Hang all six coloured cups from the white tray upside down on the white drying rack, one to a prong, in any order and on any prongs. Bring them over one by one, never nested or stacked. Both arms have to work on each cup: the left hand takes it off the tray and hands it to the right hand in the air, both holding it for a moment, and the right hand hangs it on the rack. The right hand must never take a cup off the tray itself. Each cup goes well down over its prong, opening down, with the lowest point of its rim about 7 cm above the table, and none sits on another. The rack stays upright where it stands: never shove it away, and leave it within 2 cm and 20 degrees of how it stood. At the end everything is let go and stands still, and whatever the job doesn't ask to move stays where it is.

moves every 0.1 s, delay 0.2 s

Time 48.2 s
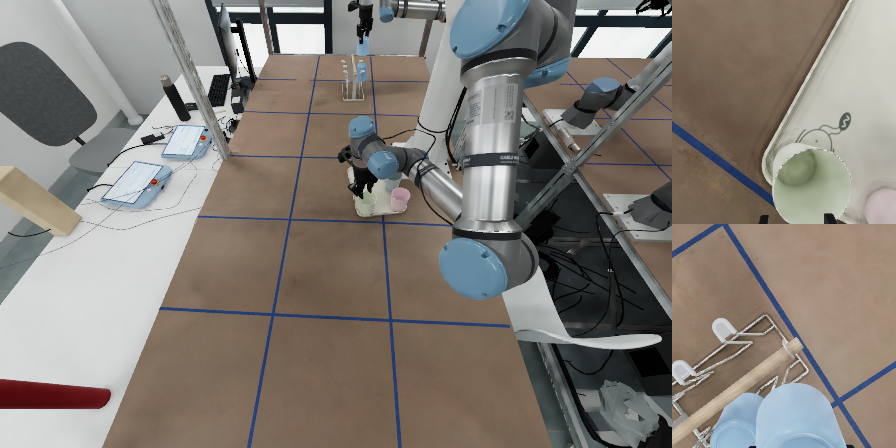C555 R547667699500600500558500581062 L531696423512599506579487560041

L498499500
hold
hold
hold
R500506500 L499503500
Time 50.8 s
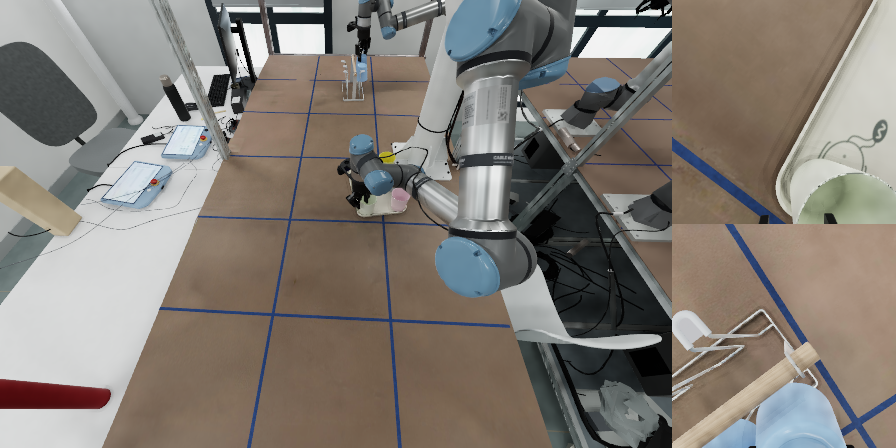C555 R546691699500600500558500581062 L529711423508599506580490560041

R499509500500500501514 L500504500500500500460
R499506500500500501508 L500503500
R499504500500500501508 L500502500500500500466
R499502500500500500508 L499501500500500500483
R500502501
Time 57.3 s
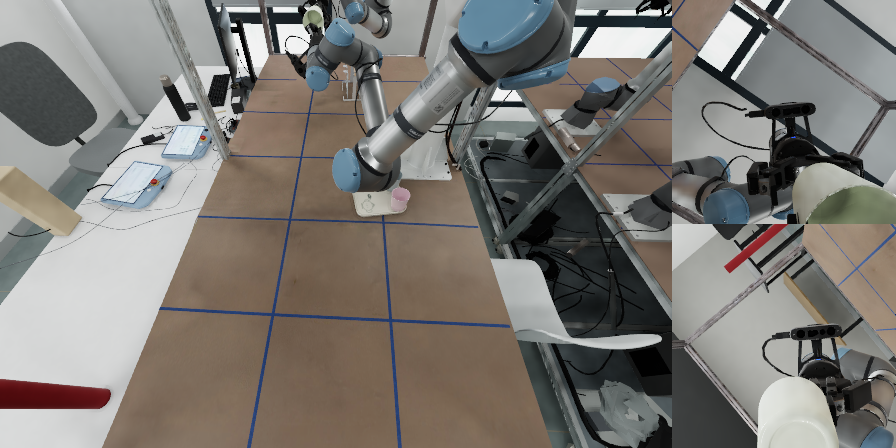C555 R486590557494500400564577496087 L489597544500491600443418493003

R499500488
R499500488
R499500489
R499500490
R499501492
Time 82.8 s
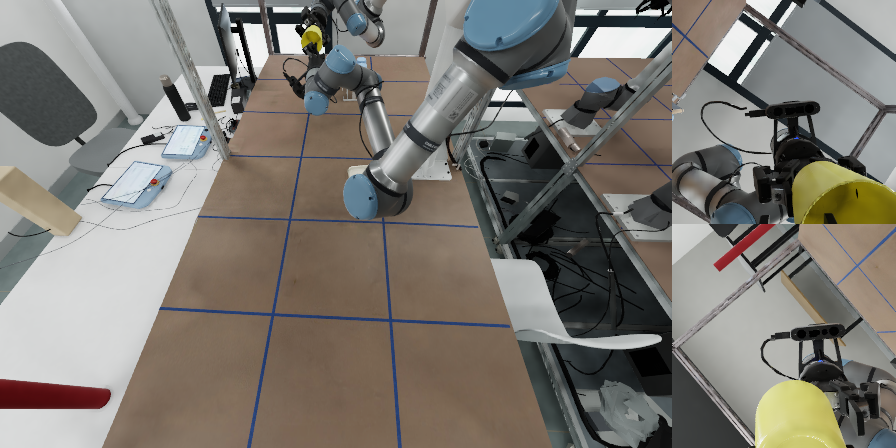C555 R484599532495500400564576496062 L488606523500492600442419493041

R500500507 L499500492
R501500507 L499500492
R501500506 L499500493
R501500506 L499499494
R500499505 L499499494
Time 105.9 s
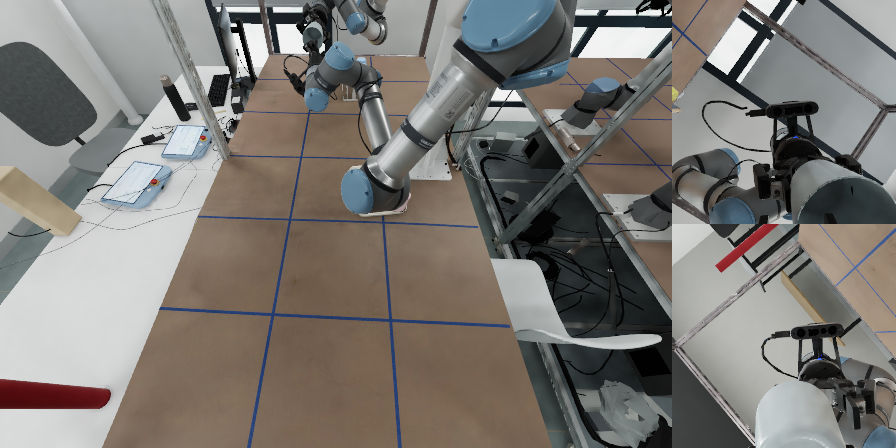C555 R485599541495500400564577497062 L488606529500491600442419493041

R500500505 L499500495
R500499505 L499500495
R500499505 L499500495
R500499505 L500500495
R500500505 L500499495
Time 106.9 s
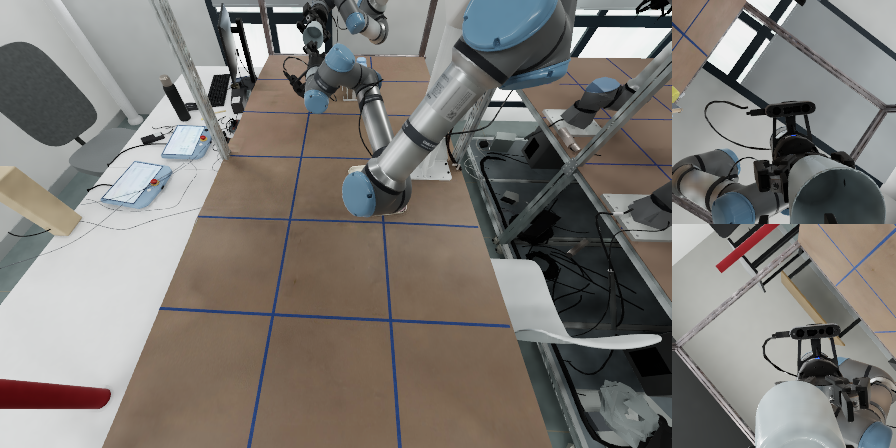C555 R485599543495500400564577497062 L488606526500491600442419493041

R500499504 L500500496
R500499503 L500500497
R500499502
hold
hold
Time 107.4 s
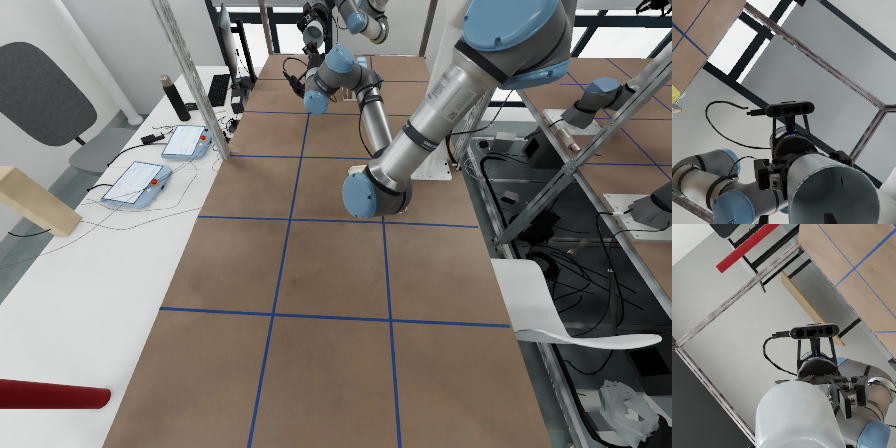C555 R485599544495500400564577497062 L488606525500491600442419493041

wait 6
R502502501
R507505503502498499490
R515511507504495498490
R525519512507491497490
R535527519510487496490
R545536527513483495490
R553544536516480494490
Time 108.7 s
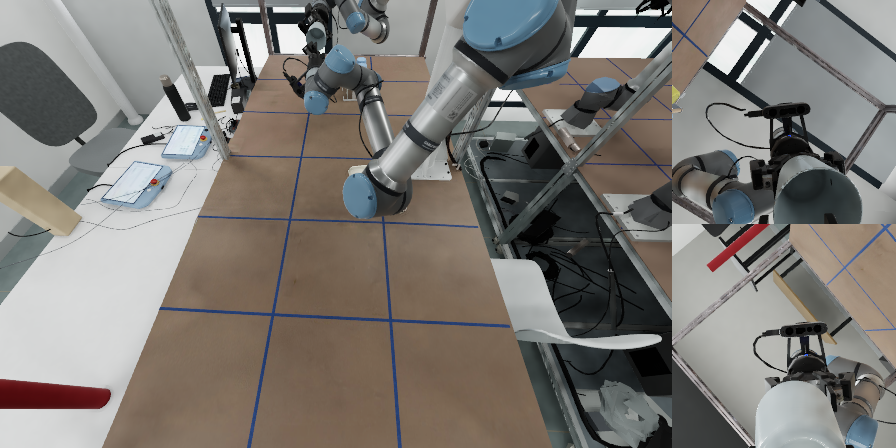C555 R488601545499503400565576501062 L488606525500491600442419493041

R560553545520478494490
R564561556525478494490
R566568567529478495490
R565574578533479497490
R561578588536480498490
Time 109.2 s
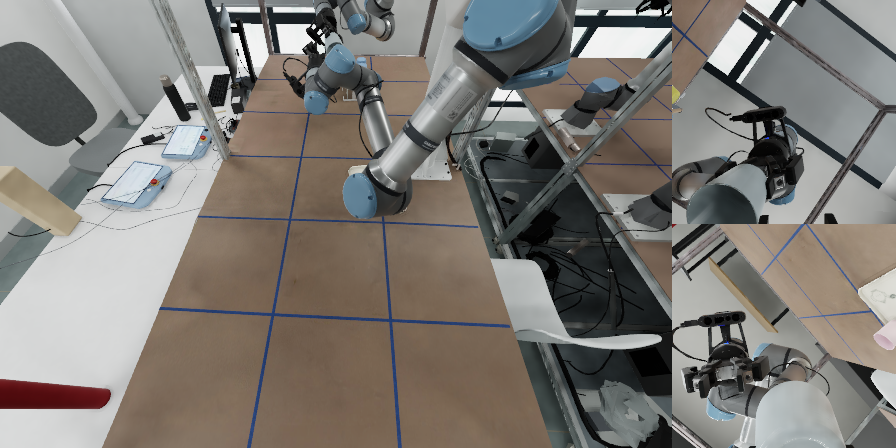C555 R504615556520520404567569528062 L488606525500491600442419493041

R545561571529486500490
R539562578531488501490
R533564586533490504490
R530568599538491506490
R524570610541493509490
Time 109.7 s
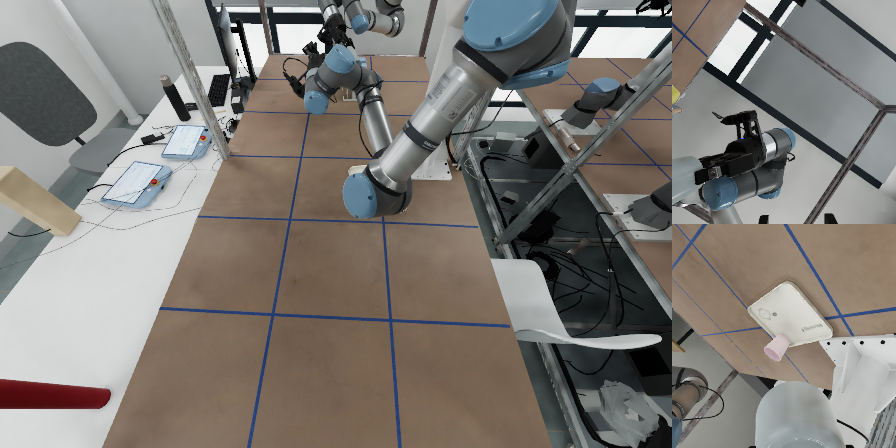C555 R521636579537549421560553561062 L488606525500491600442419493041

R516553587532496508490
R508550590533498510490
R501545592533501513490
R495543599535503515490
R489538603536505518490
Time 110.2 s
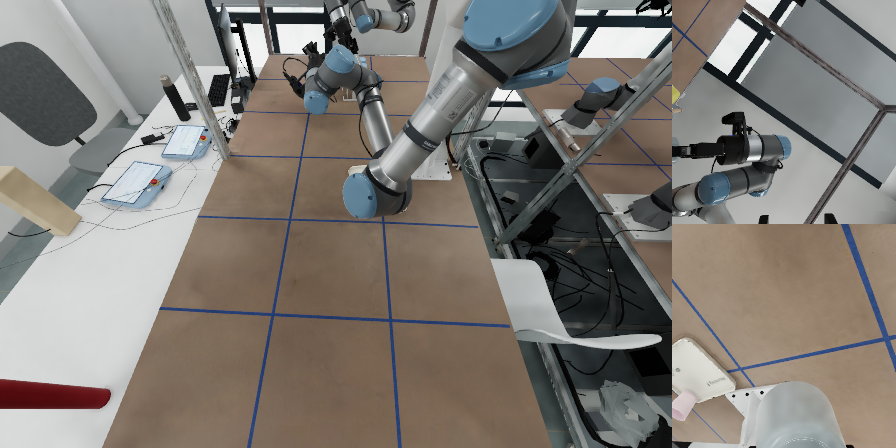C555 R528653606538574445552532579062 L488606525500491600442419493041

R484531601535506520490
R480523595532507521490
R478515587529508521490
R478508576524508519490
R480503564520508517490
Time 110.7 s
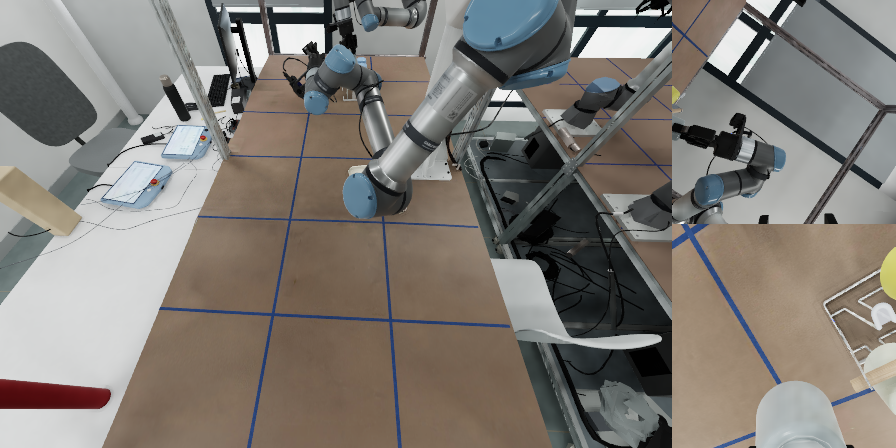C555 R526666638520596478552509585062 L488606525500491600442419493041

R483500550516507514490
R488499535511505511490
R492499522507503507490
R495499512504502504490
R498499506
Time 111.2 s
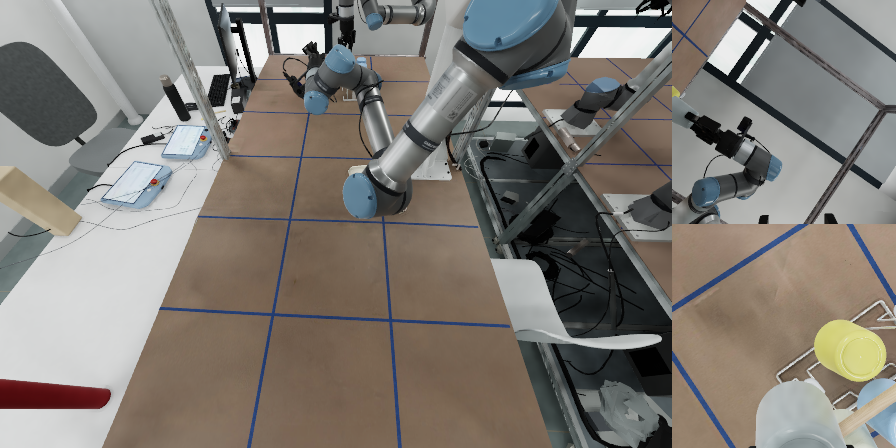C555 R520667656503600497558501582062 L488606525500491600442419493041

R499500503
hold
hold
hold
hold
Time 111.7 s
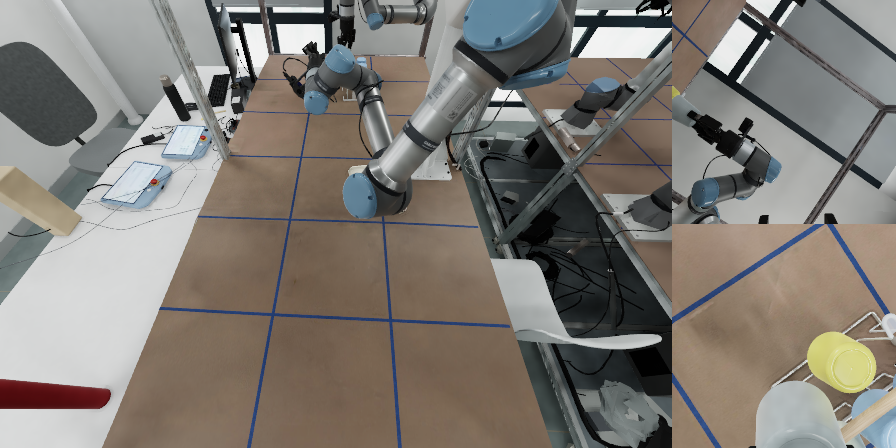C555 R519667659500600500559500581062 L488606525500491600442419493041

L502501500
L509503500499503500500
L520508500499506501500
L534514499498511501500
L549520497498516501500
L563526494497520501500
L577531489496525502500
L589537483495529503500
L600542475494533504500
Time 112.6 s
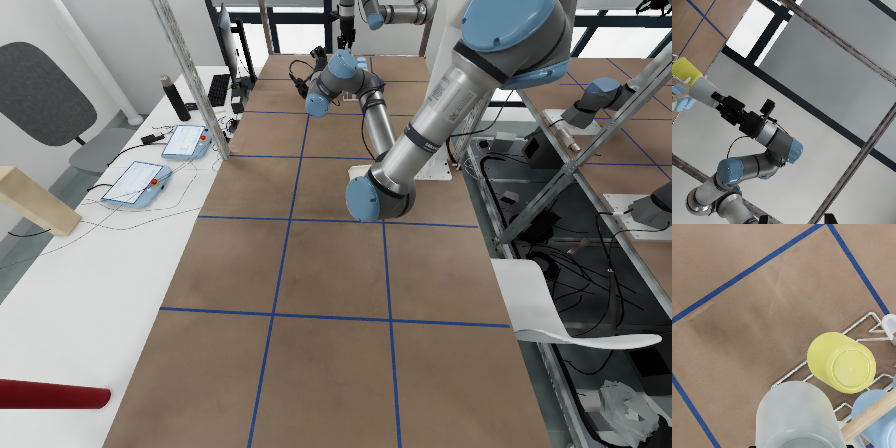C555 R519667659500600500559500581062 L499611524512493599443418502041

L609547466493536506500
L615552456493539507500
L589540462494531506500
L591544454494532508500
L593548444494534510500
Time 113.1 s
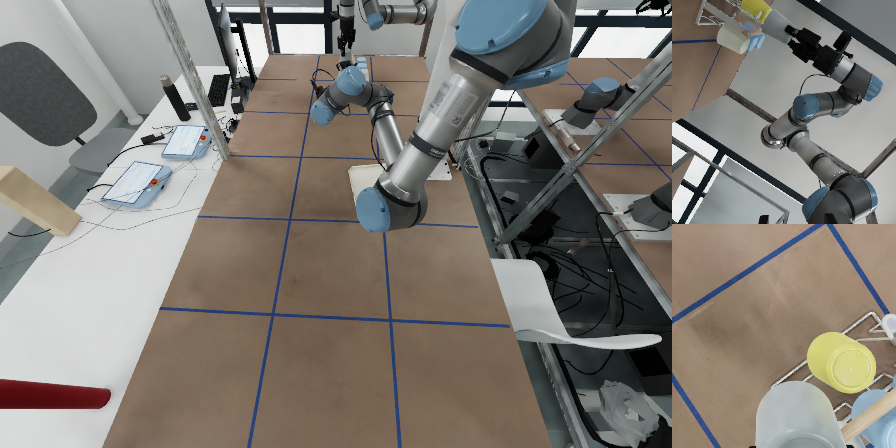C555 R519667659500600500559500581062 L529624517545501589451416525041

L600556430493538513500
L579546442494531511500
L579551432494533514500
L576556424494534516500
L576564412494537520500
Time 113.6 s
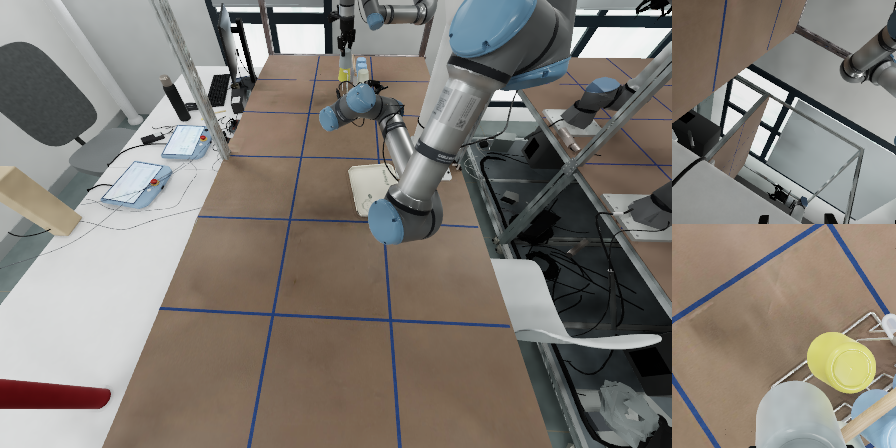C555 R519667659500600500559500581062 L556638500573512567473415545041

L559552428495530517500
L553556423495531519500
L546559419496531522500
L540566412496533526500
L532570408497535530500
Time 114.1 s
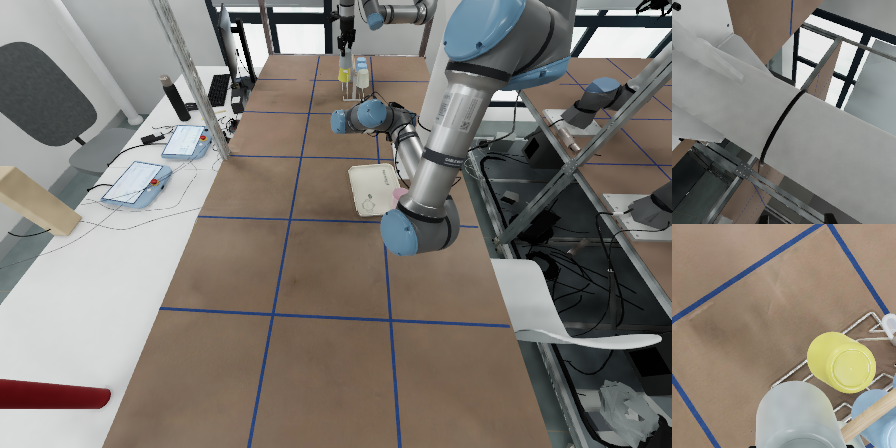C555 R519667659500600500559500581062 L577655477587530538506416554041

L520571411498534533500
L508569418499532536500
L496565427501529537500
L486559437502526537500
L477552448504523537500
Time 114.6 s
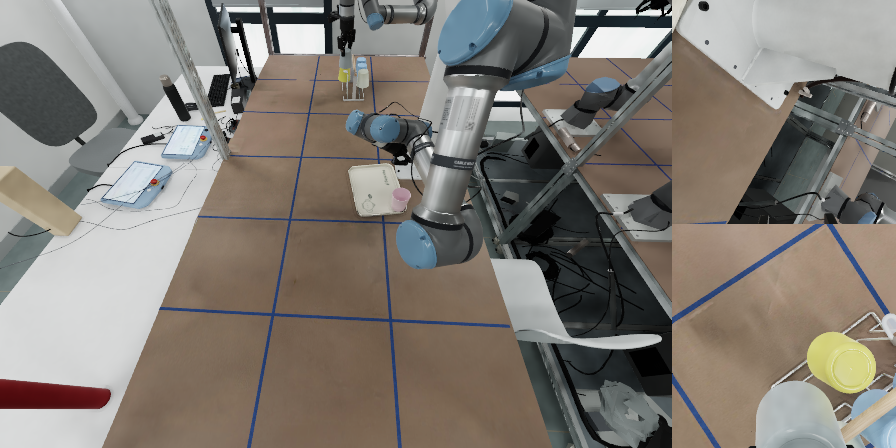C555 R519667659500600500559500581062 L586676450581558506549426547041

L471544459505520536500
L466536469506517535500
L463527478507515534500
L462520486508512532500
L462513492509510530500
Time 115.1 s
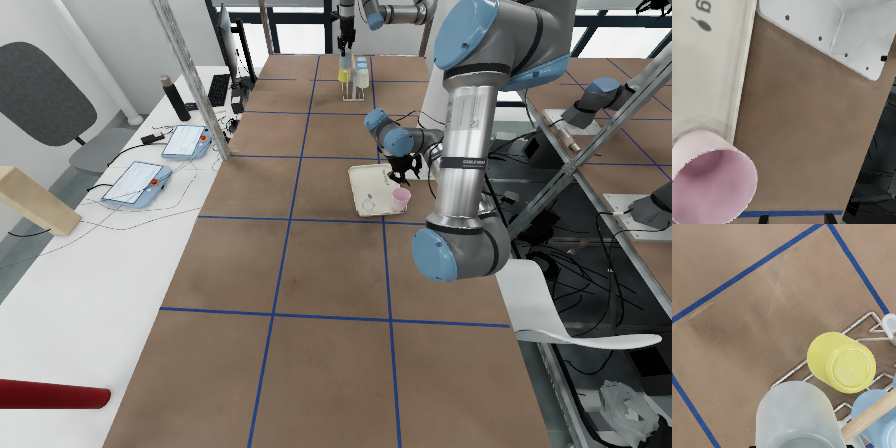C555 R519667659500600500559500581062 L579692435554584492582450528041

L463507496509508527500
L466502500508506524500
L470498502508505521500
L475496503507503517500
L480495503505502514500
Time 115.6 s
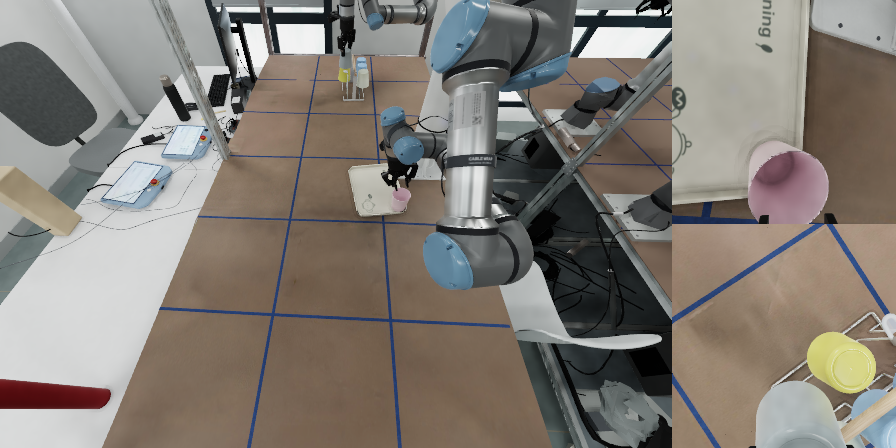C555 R519667659500600500559500581062 L568696432525597496596476515041

L486496502504501510500
L491497502502501506500
L495498501501501503500
L498498500
hold
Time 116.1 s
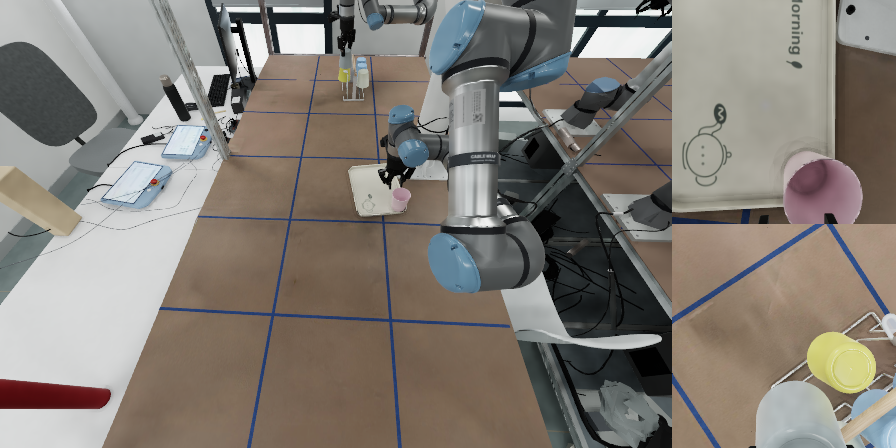C555 R519667659500600500559500581062 L562695433511599501599489512041

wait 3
R500505500 L501504499
R500511500 L501508498
R500517500 L502512497
R501520500 L502515497
R501523501 L502516497
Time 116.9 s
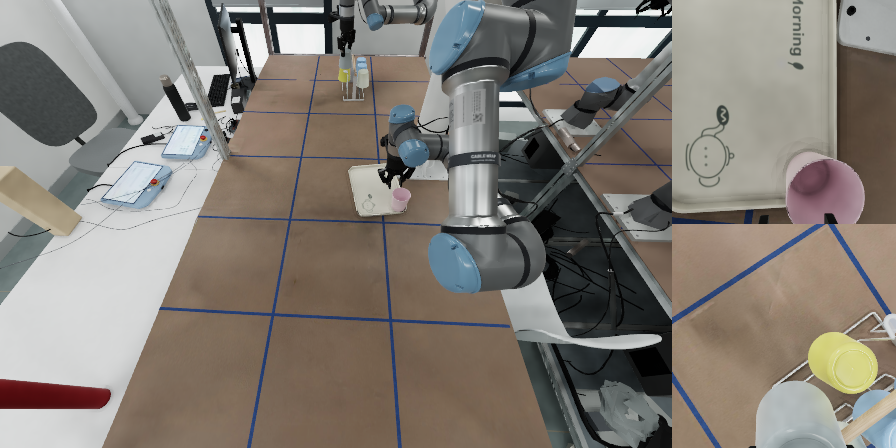C555 R519668659500600500559500581062 L562695433511599501599489511041

R501524501 L502517497
R501525501 L502518498
R501524501 L501517498
R501524501 L501518499
R502524501 L501518499
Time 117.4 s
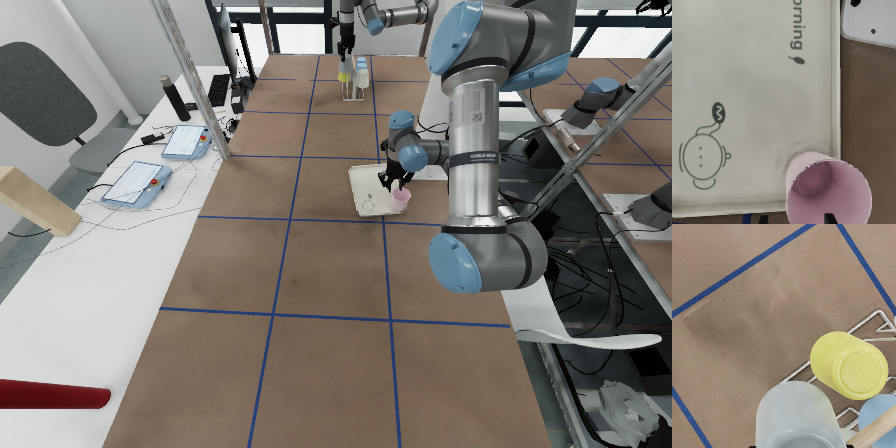C555 R519674659500600500559500581062 L562700432511599501599489511041

R502525501 L501518499
R502523501 L501517500
R502524501 L500517500
R501524501 L500518501
R501525501 L500518501
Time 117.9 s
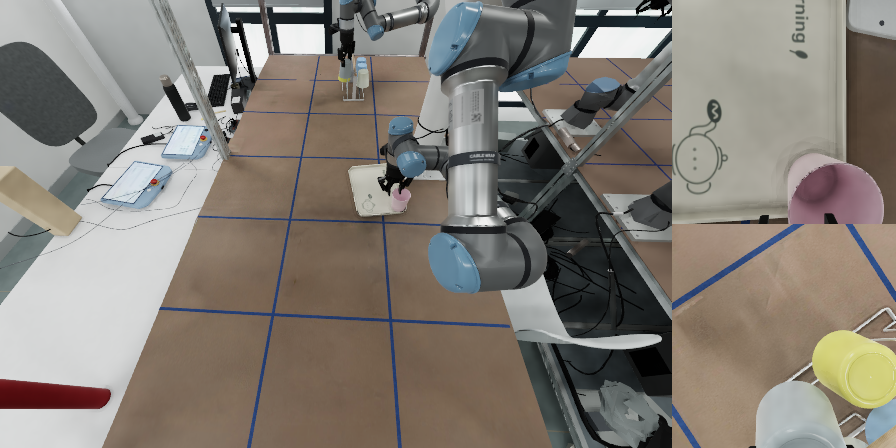C555 R520681659500600500559500581062 L563705431511599501599489511041

R501524501 L500517501
R502523501 L500517501
R502523501 L500516501
R502522501 L500514501
R502521501 L500512501
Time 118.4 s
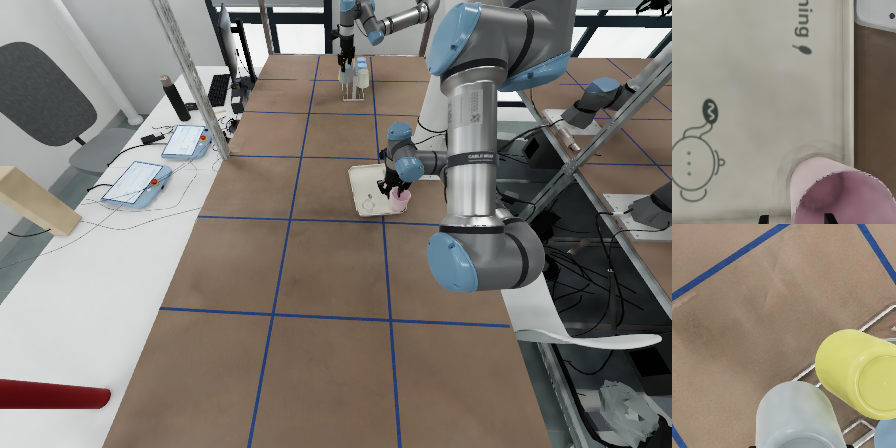C555 R520688659500600500559500581062 L562710432511599501599489511041

R501517501 L500509500501499500460
R501514501 L501507500501499500460
R501510501500500500514 L501505500500499500460
R501507501500500500509 L501504500
R501505501500500500509 L500503500500500500466
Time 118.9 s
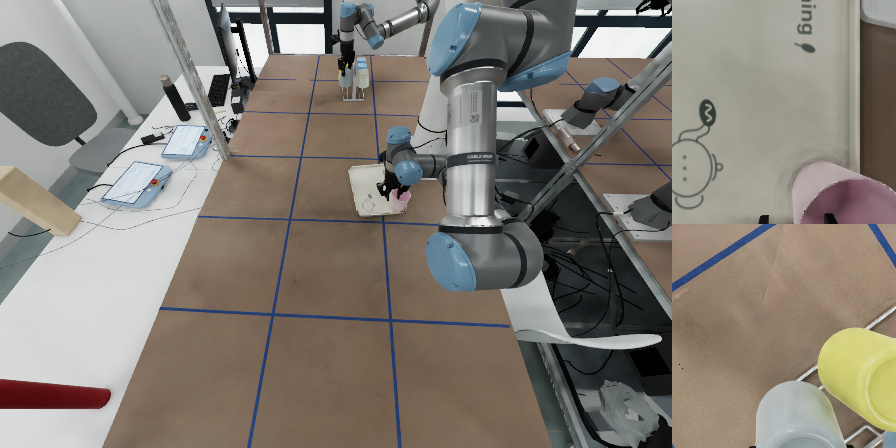C555 R520693659500600500559500581062 L562713432511599501599489512037

R501503501500500500509 L500502500500500500482
R501502501
R501502501
R500498501 L500496500
R500495501 L500491500
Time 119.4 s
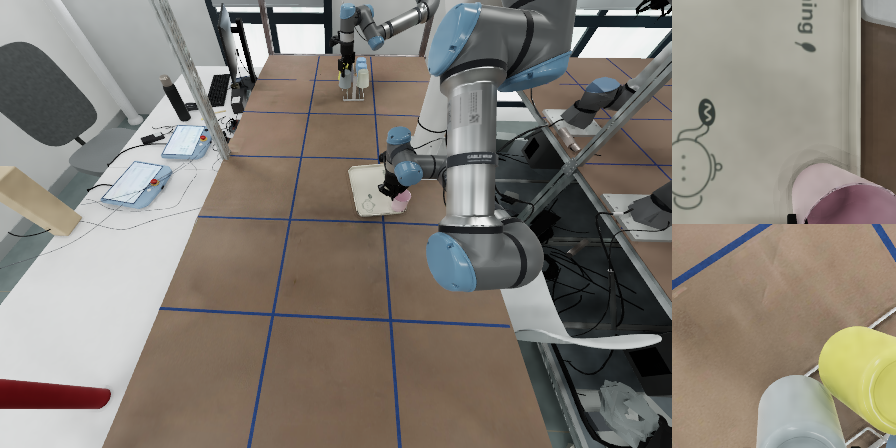C555 R520695659500600500559500581071 L563713432511599501599489512003

R500489501 L500482500
R500483501 L500474500
R500477500 L496466504499498499496
R500473499 L492460508497496497496
R498469494499502501500 L486456514495492493496
R496465488498504502500 L481454521493488489496
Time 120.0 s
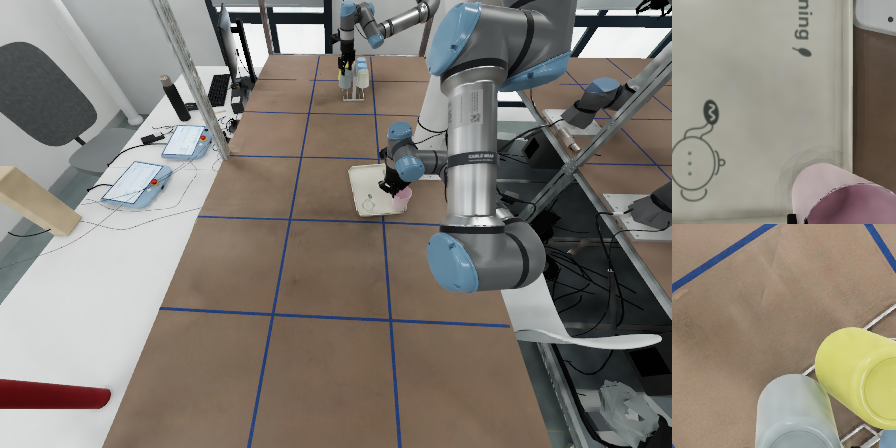C555 R520692659500600500559500581071 L563708432511599501599489512003

R494463478495504499500 L476454526493485486496
R492462469493503496500 L473454529493483484496
R490461460489501493517 L471454532495482482496
R488460452487499490517 L470456533496480481496
R486460446484497489517 L469457534498479481496
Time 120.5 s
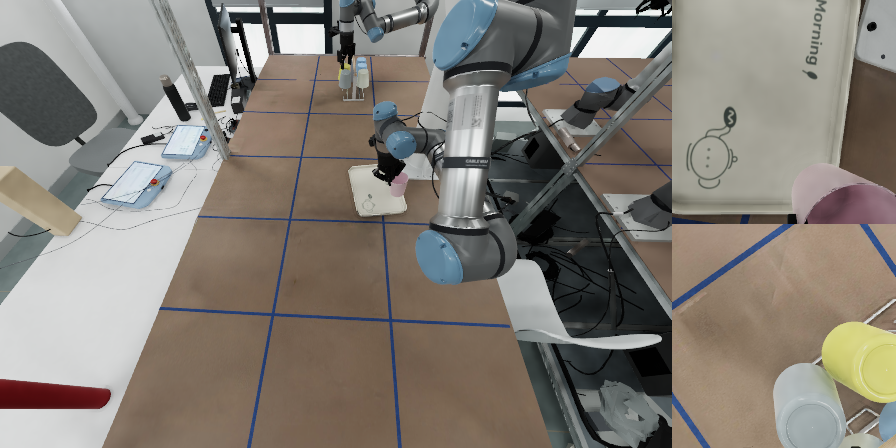C555 R519682655501600497561502579071 L557694438522597496595479525003

R485459442482496488516 L468457535499479480496
R484459439480496488500 L467457536501478480496
R484460438479496488500 L467457537502478480496
R484459437478496489500 L466457537504477480496
R483459437477497490500 L466457537506477480496
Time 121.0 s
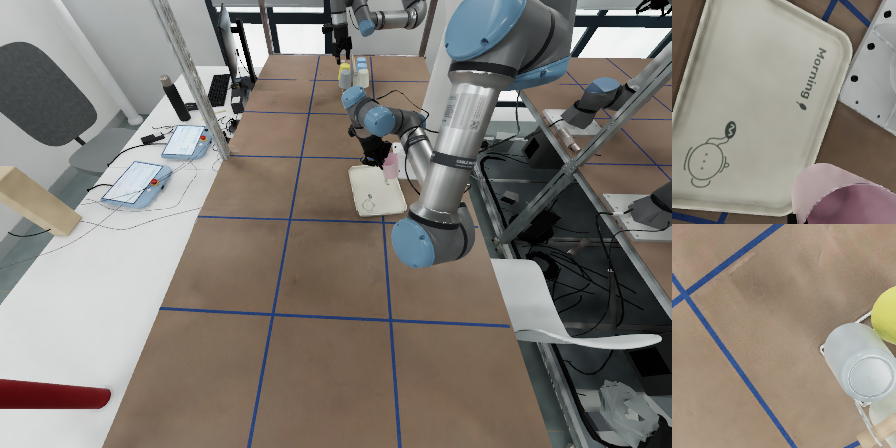C555 R515670639513597480559508580087 L548681448542591500581462544003

R483459437476497491500 L466457537507477480496
R483459437475497492500 L465457537509476480496
R482459437475498492500 L465457537510476480496
R482459437474498493500 L465457537511476480496
R482458437474499494500 L465457537512476480496
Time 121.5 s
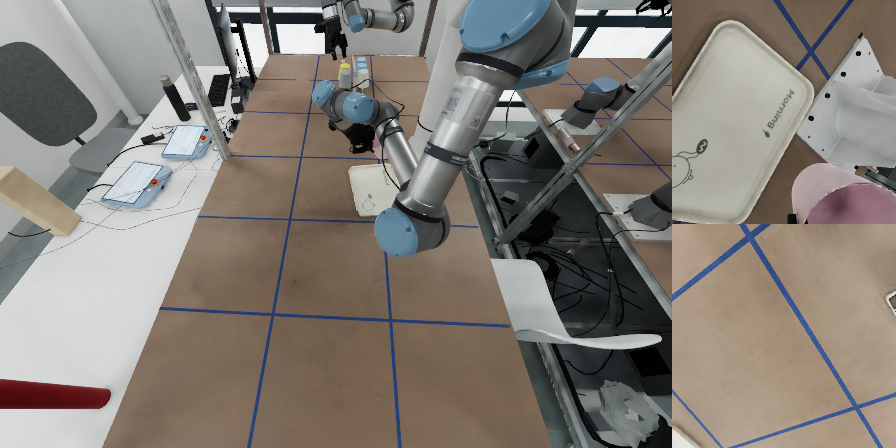C555 R510658620524588459558522579087 L538669458558579517559444559003

R482458437474499495500 L464457537513476480496
R482458437474500496500 L464457537514476480496
R482458438474501496500 L464457537514476481496
R483460439474501497500 L463456537515476481496
R487469452480502498500 L471467528511482486496
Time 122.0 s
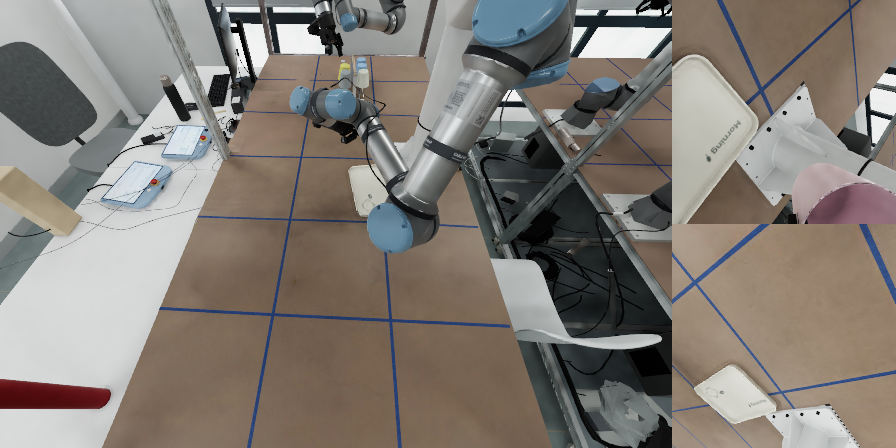C555 R505646601529572437558539571087 L529656469566562542530427562003

R486469452480503499500 L471467528512481486496
R485468450480504500500 L471466529512481486496
R484465445478504500500 L468463532514479485496
R483463441477505500500 L466460534515477484496
R482461439476506500500 L464459535515476483496
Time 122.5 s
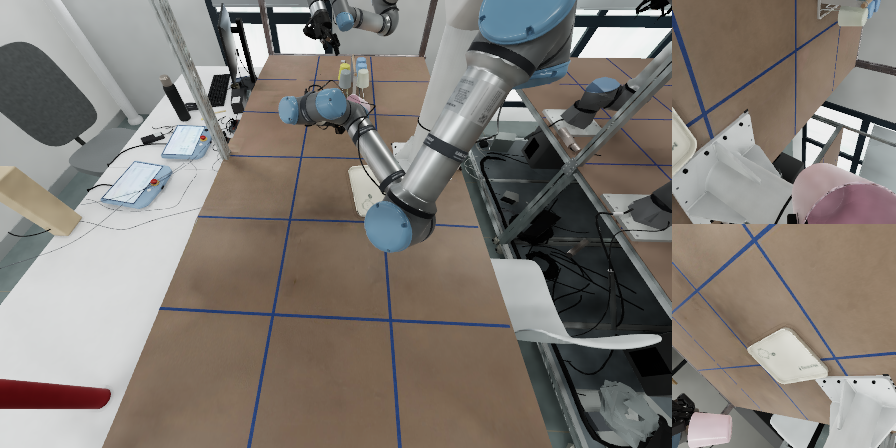C555 R501636587530556423560551561087 L521646478565546561506417556003

R482460439477508500500 L463458535515475483496
R482460438477509501500 L462458535515474483496
R482460438478510501500 L462457535515474484496
R482459438479511502500 L463458535514474484496
R482459438480512502500 L464457536514474485496
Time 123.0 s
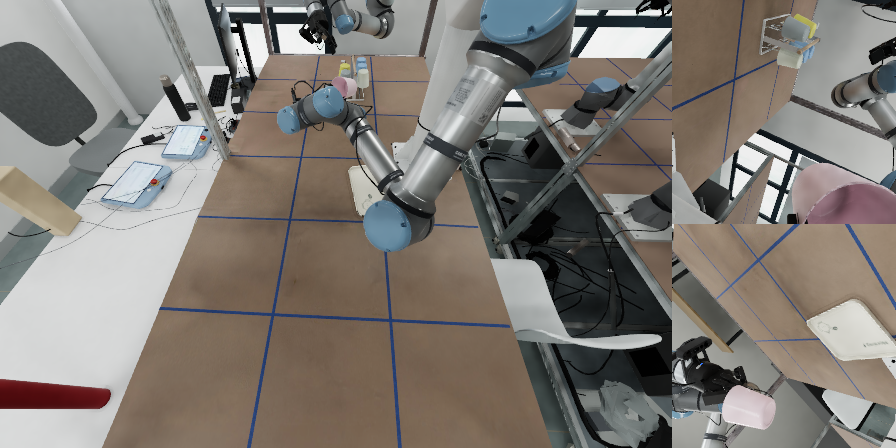C555 R496625569525536410563564543087 L511634488553525581479411541003

R482459438481513503500 L464457536513473485496
R482459438482514503500 L464458535512473486496
R482460438483515503500 L464458535512473486496
R483462442485515503500 L466461533510474488496
R484465446487514503500 L468463530509475489496
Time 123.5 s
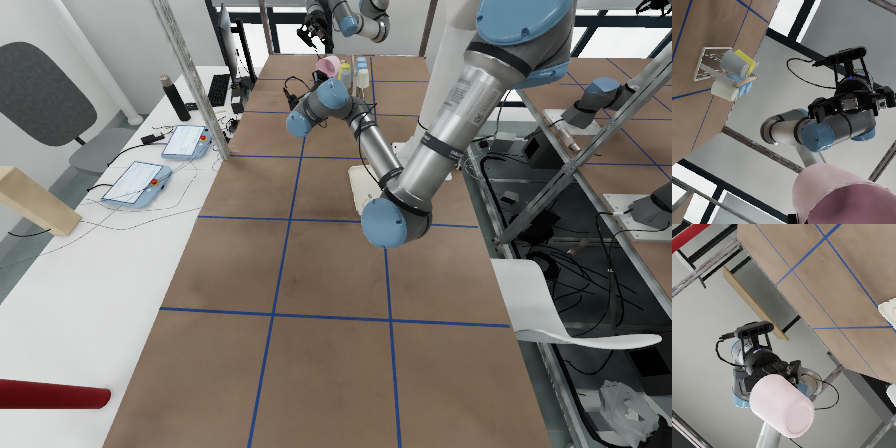C555 R490612548511514402566573518087 L499620500528503596454413516003

R486470454490512503500 L473468526507479492496
R489474461493510502500 L477473522505483494496
R492480470495507502500 L483479517503489496496
R494485477497504501500 L487484513502493498496
R497490485 L492490509501496499496
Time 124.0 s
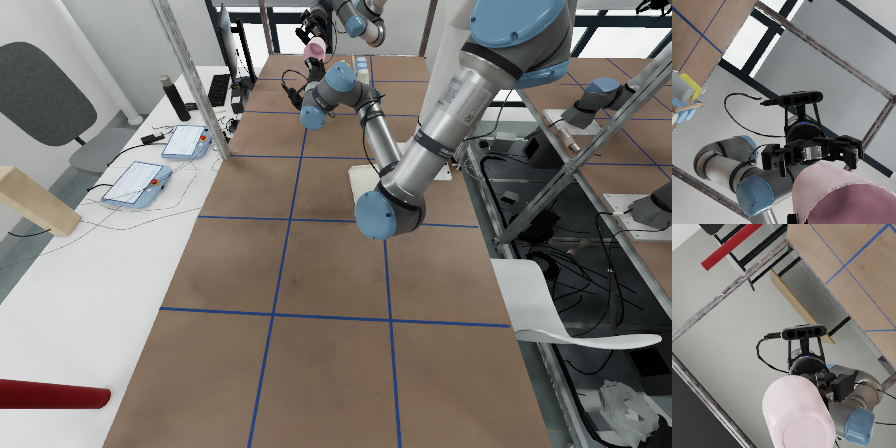C555 R485602533497502400565576500087 L490609509504493600444418497003

R498494490 L495494506
R499497494 L497497504
R499498497 L499498502
R499499498 L499499502
hold
